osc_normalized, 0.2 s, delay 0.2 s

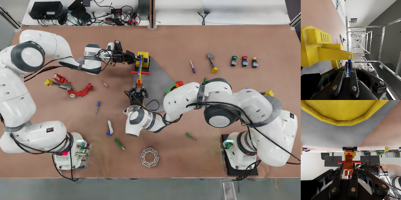R 369 101 108, 97 -7 -22, 8 100 0, 30. L 530 98 180, -7 -100 -2, -1 -2 100, 9. Camera -83 20 1058, 34 0 -94, 0 -100 0

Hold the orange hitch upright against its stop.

[0.000, 0.000, 0.000, 0.000, 0.000, 0.000, 1.00, 0.000, 0.000, 0.000, -0.001, -0.004, 0.000, 0.99]
